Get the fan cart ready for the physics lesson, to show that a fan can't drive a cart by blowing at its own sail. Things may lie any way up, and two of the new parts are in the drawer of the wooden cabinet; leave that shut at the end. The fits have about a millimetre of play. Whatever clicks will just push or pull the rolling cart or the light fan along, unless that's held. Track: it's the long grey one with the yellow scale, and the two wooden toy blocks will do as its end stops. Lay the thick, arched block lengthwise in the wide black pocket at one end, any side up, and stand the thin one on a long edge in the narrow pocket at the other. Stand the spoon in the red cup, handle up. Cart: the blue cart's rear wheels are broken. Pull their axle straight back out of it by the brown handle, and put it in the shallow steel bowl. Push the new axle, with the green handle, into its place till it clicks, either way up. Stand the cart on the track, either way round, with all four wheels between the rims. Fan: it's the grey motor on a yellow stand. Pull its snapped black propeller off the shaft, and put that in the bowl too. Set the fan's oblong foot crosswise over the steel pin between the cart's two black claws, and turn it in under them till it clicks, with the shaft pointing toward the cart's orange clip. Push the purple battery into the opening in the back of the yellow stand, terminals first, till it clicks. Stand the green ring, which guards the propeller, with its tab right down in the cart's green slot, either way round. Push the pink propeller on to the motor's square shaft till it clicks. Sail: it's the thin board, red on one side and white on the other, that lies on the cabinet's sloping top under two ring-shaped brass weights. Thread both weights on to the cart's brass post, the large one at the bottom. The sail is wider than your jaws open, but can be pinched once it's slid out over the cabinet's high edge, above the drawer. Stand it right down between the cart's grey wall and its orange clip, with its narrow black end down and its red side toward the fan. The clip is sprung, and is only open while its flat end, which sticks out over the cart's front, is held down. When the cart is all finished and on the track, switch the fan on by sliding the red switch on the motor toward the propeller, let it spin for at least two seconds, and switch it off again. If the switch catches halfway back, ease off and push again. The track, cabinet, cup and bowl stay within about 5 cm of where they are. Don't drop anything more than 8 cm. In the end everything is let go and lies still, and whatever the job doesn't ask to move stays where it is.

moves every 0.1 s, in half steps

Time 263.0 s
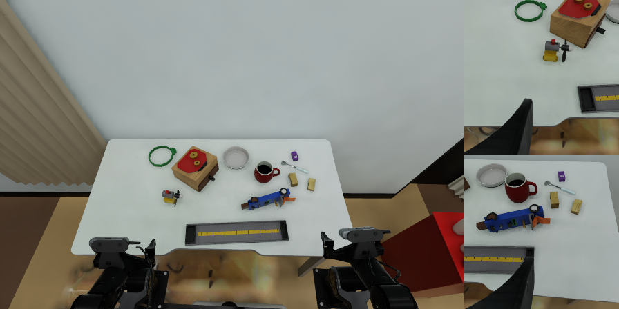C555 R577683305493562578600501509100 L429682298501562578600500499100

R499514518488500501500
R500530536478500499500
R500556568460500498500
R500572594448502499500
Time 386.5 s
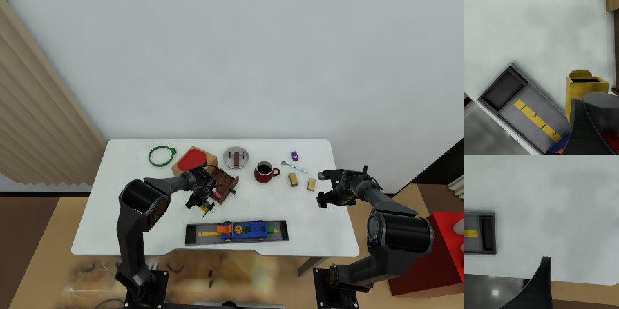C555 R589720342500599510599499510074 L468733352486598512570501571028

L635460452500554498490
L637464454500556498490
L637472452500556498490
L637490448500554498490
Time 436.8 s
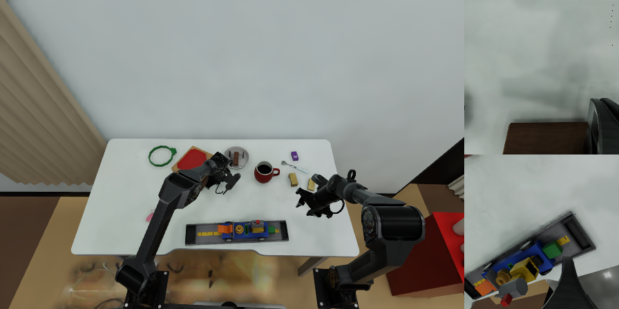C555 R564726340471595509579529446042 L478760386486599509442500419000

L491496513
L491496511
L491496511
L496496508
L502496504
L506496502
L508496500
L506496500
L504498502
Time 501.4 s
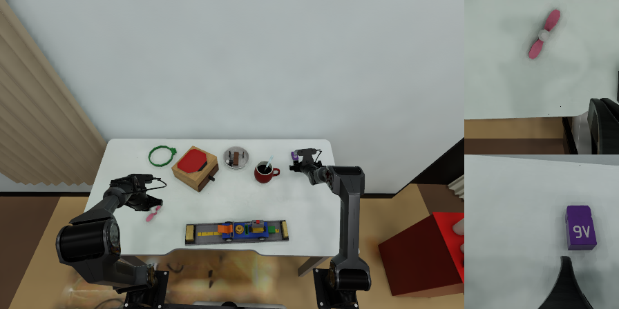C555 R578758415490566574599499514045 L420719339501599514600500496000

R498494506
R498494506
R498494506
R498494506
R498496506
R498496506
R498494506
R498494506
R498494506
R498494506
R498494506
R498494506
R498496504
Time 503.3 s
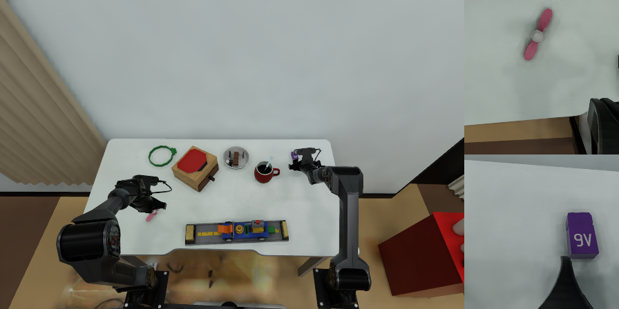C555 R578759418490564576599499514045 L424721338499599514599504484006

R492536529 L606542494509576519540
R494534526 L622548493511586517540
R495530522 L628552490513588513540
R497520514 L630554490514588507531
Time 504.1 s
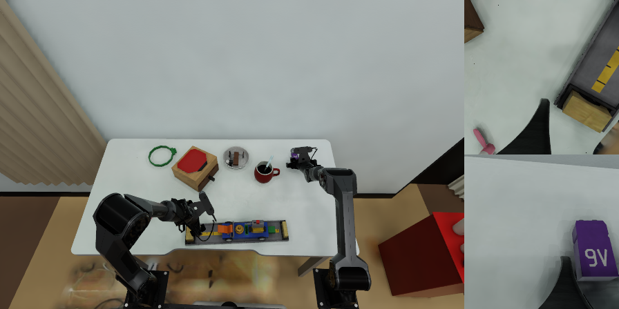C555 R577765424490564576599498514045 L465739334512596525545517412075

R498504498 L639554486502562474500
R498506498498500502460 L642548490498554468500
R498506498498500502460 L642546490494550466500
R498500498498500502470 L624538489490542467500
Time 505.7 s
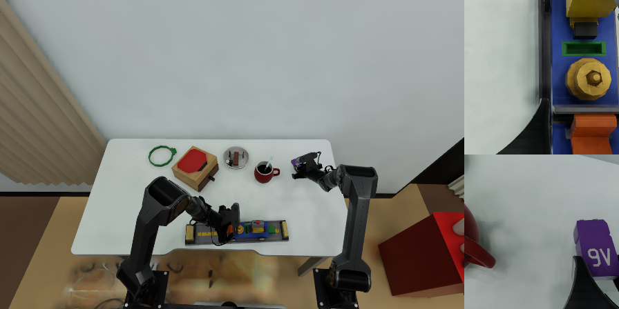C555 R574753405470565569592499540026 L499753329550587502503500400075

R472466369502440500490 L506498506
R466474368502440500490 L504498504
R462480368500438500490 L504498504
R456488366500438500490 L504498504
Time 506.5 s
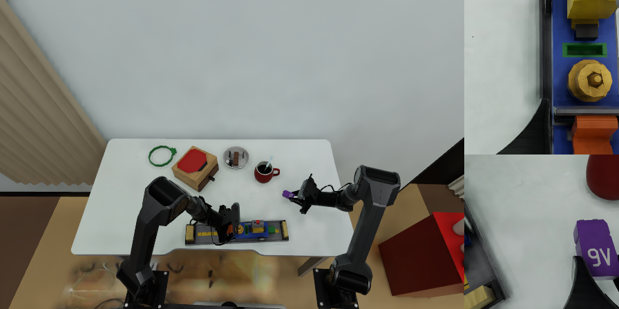C555 R559748361431564533543500590026 L499753330550587502503500400075

R440514367500438500490 L502498504
R438514367500438500490 L502498504
R436518364498438500490 L504498504
R429516378496446500490 L504498502
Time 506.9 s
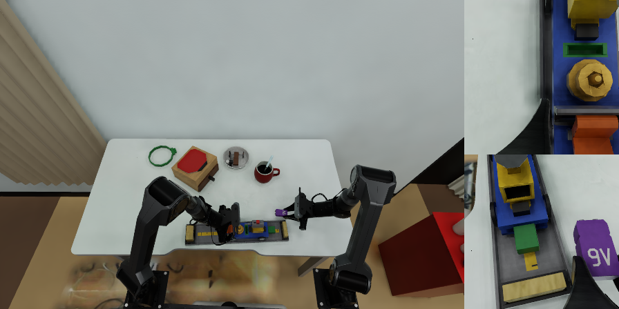C555 R551750345425564513515498599026 L499753330550587502503500400075

R426512398496456500490 L504498502
R450508435496474500490 L504498504
R478508463498488498490 L504498504
R497506482 L504498504
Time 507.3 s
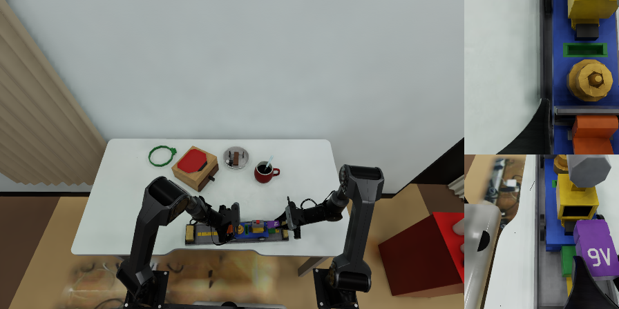C555 R542751334423564498495497600026 L499753330550587502503500400075

R501506486 L504498502
R503506486 L504498502
R503504486 L502498502
R503504486494500498490 L502498502
R503506484494500498490 L504498502
R503506486 L504498502
R501504486
R501504486 L502498502
R501504486 L502498502
R503504486 L504498502
R503504488
R503504486
R501504486
R501504486
R501504486
R503504486
R503504486
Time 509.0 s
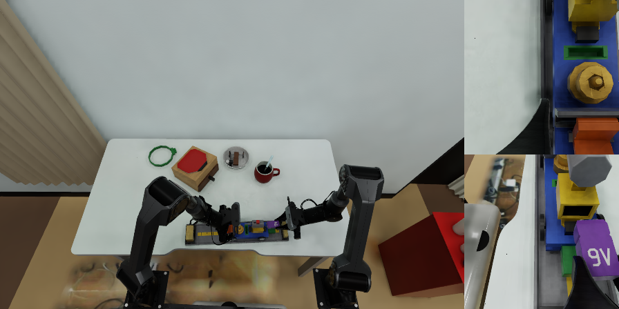C555 R542751334423564498496497600026 L500752330550586502503500400075

R503504488
R501504490
R501504490
R502504492
R502502492
R502502492 L504512502
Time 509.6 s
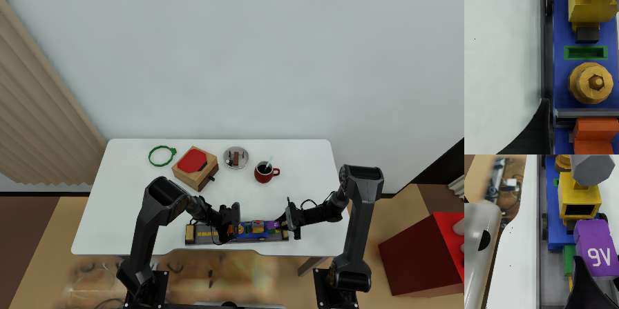C555 R542751333423564498496498600026 L500752330550586502503500400075

R502502492 L510522501502500502500
R502502494 L514528503
R502502494 L518528501
R502502494 L516524501
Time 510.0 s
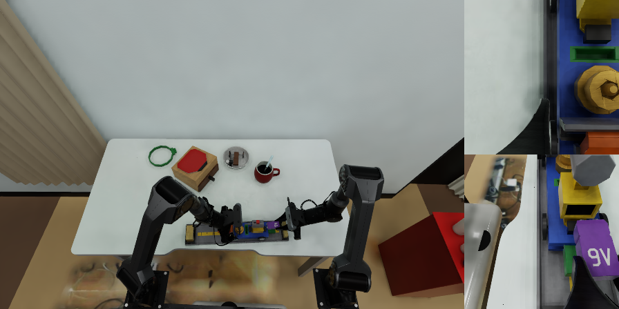C555 R542751333423564498496498600026 L501757331550587502504500400075

R502502494 L512516499
R502502494 L510514499
R500502494 L512514497
R500502494 L514514497
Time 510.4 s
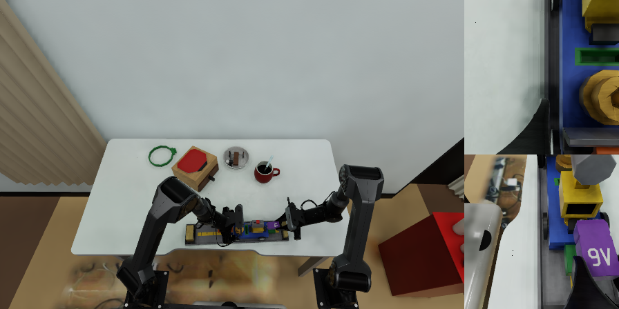C555 R542751333423564498496499600026 L503760331549587503504501400075

R500500496 L512508497
L510506497
L508506498
L508504498
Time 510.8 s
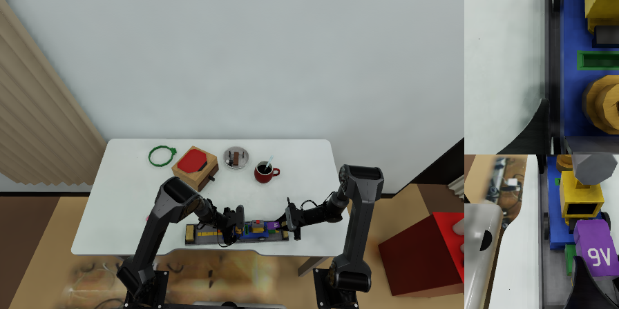C555 R542751333423564498496499600026 L503761331549587503504501400075

L506502496
L506502496502502500460
L506502496500502500460
L504500498500502500460
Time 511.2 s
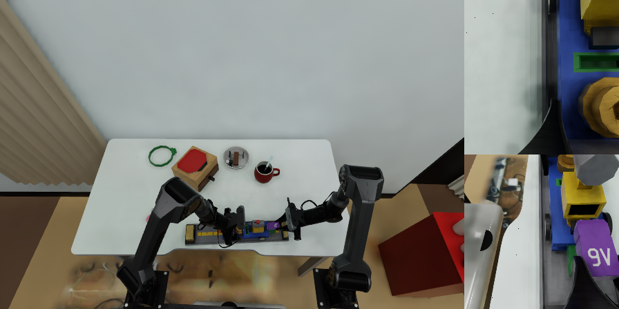C555 R542751332423564497496499600026 L504761330550587502504501400060

L502498500500500500460
L502498500502500500460
L502498500502500500460
hold
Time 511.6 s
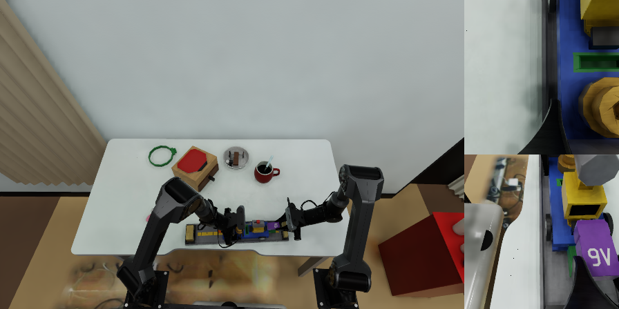C555 R542751332423564497496499600026 L504761330550587502504501400060

hold
hold
hold
hold
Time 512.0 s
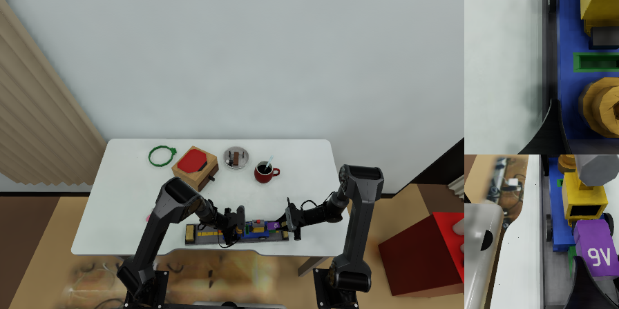C555 R542751332423564497496499600026 L504761331550587503504501400060

hold
hold
hold
hold
hold
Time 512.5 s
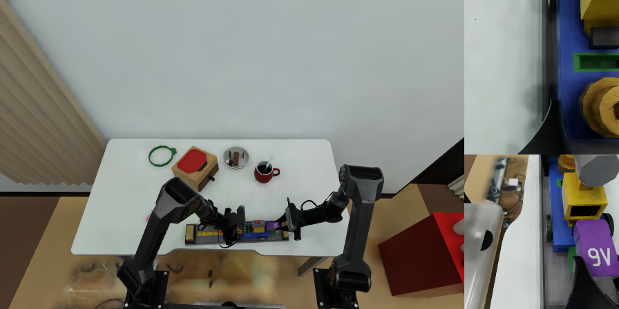C555 R542751332423564497496499600026 L504761331550587503504501400060

R494502498502504498490
R490504499504506496490
R490502501504506498490
R494502506504504498490
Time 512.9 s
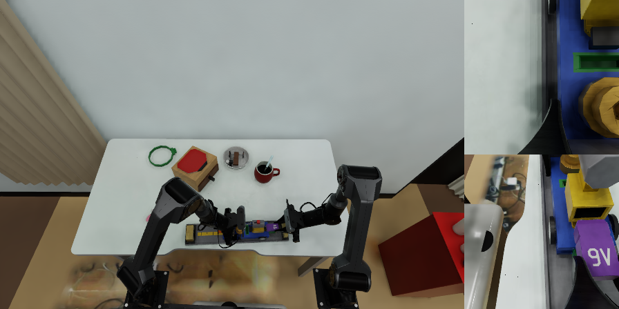C555 R541752331424565499498500600026 L504761330550587503504501400060

R498500508
R498500506
R498498506
R498498506
R500498506
R500500506
R500500506
R500498506
R500498506
R500500506
R500500506
R500498506
R500500506
R500500506
R500500506
R500500506
R500498506
R500498506
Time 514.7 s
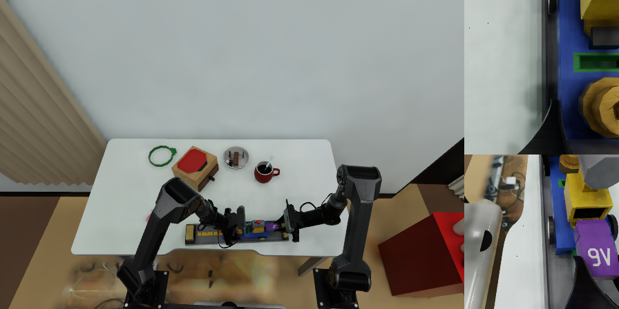C555 R541752331424565499498499600026 L504761330550587503504501400060

R498500504
R500500504
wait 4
R496500502
R494500502
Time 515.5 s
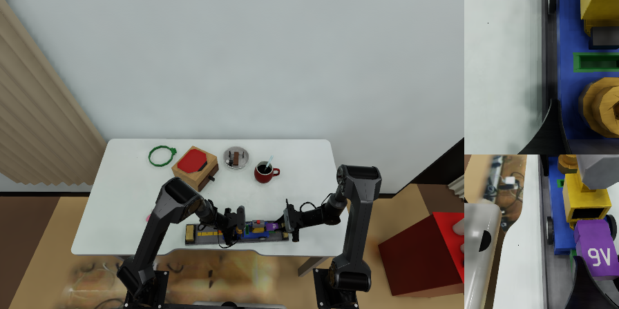C555 R540752332424565499498499600026 L504761330550587503504501400060

R492500502
R492500500502500502490
R492500500
R490500499
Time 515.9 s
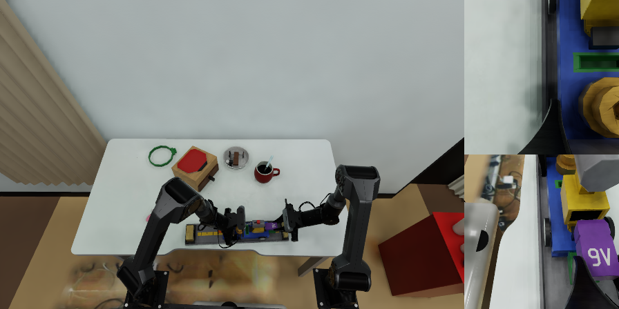C555 R540752332425566500498497600026 L504761330550587503504501400060

R484500495
R482498495 L502500502
R482498495
R482498495 L504498502
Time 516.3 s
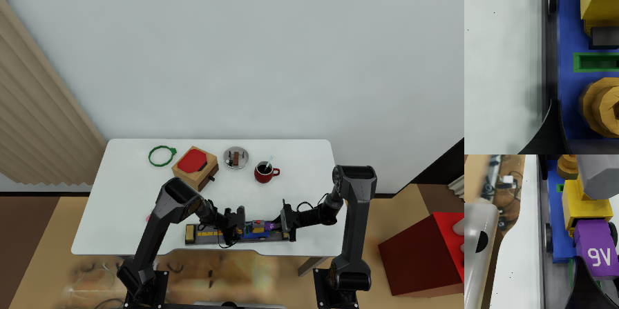C555 R538752332425566500498497600026 L504761330550587503504501400060

R480496495 L504498502500500498490
R482496497 L504498502
R488496497 L504498502
R492496498 L504498502
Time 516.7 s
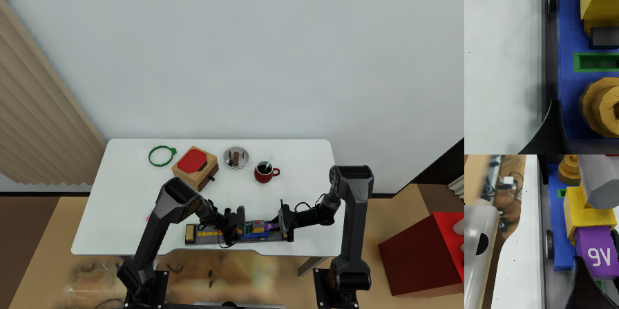C555 R536752332425566500498497600026 L504761330550587503504501400060

R494496498 L504498502
R494496498 L504498502
R496496498 L504498502
R496496498 L504498502
R496496498 L504498502
R496496498 L504498502
R496496498 L504498502
R496498498 L504498502
R496498500 L504498502
L504498502
L504498502
L504498502
L504498502
L504498502
L504498502
L504498502
L504498502
L504498502
L504498502
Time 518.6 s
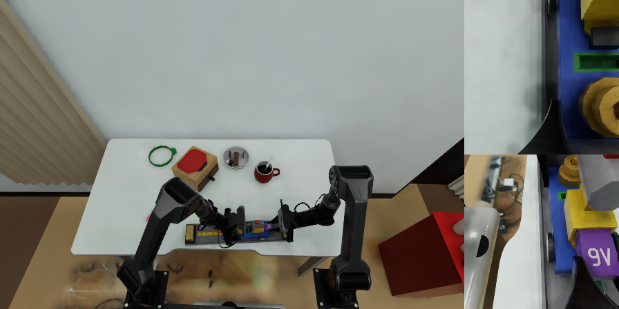C555 R535752331424565500498498600025 L504761330550587503504501400060

L504498502
L504498502
L504498502
L504498502
R494498500 L506496502
R488498499 L508494502500502496490
R484496499500500502490 L510494503
R482496499 L512492503
R480494497 L516490505502502494490
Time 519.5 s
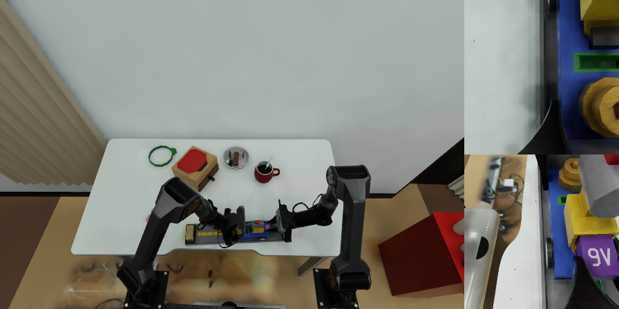C555 R533752331424565500498498600025 L504761330550587502503500400060

R478494497 L518490505504502494490
R482492497500498504490 L524486507504502492490
R484490497500498506490 L530482506505504490490
R484488497500498506490 L536478506505504488490
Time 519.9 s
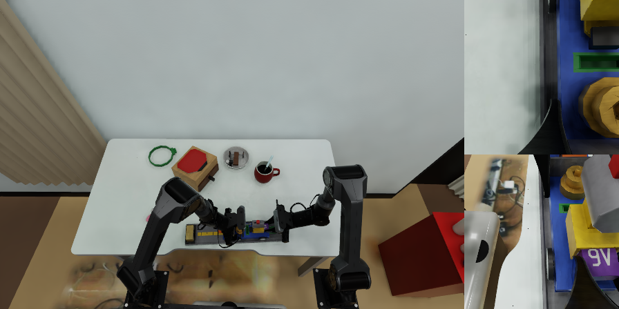C555 R531752331424565500498498600025 L504761330550586502503500400060

R484488497502498506490 L538476506505504486490
R480486495502496508490 L545472507505504484490
R476484495503496510490 L551468507505504482490
R478484495501496510490 L551468507505504482490
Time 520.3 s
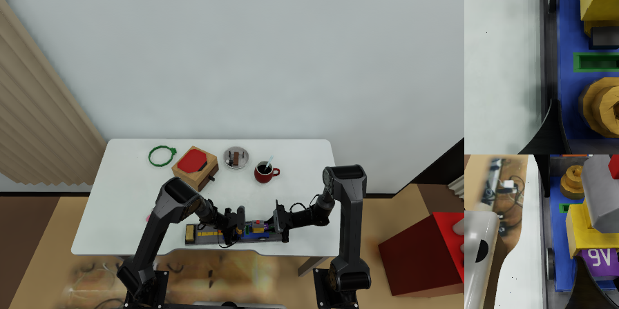C555 R531752331424565500498497600025 L504761330550587502503501400060

R478484495501496510490 L549468507505504482490
R484486497500498508490 L540474506503502486490
R492490498500498504490 L530480504503502490490
R498492500 L520486503502500492490
R502494502500500502490 L512492501502500496490
R502496502 L512492503
R506498502500500500490 L506496502500498498490
R508498502 L500498500500498500490
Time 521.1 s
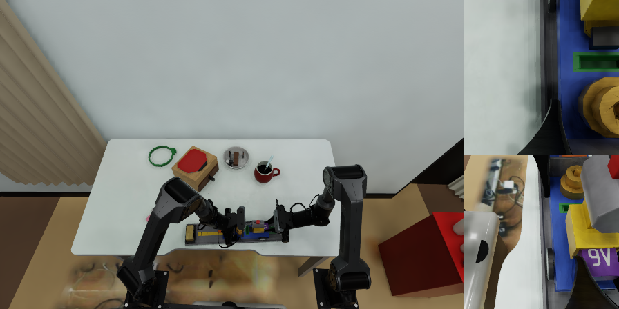C555 R531752331424565500498498600025 L504761330550587502503501400060

R510500503500500498490 L496502500500498502490
R512502503 L492504500500498504490
R506500504 L498502500500498502490
R500500502 L504498502500498500490
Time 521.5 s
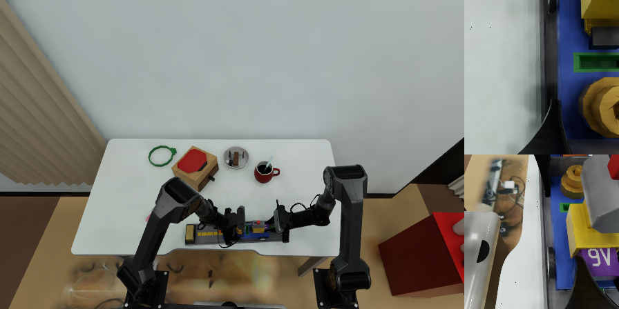C555 R531752331424565500498498600025 L504761330550587502503501400060

L504498502
R502500504
R504500504
R504500504
R504500504
R504500504
R504500504
R502500504
